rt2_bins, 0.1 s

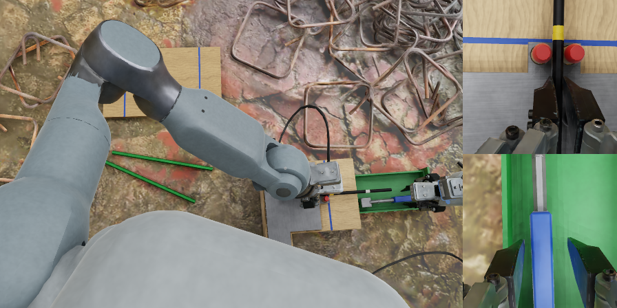R 340 -379 51, -12 30 -95, 92 40 1, 33. L 267 -149 112, 7 -38 -92, -92 -37 8, 8. Camera 108 20 1174, 18 6 -98, 31 -95 0

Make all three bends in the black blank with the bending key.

0 128 127 124 128 128 128 175 128 127 127 127 128 128 255
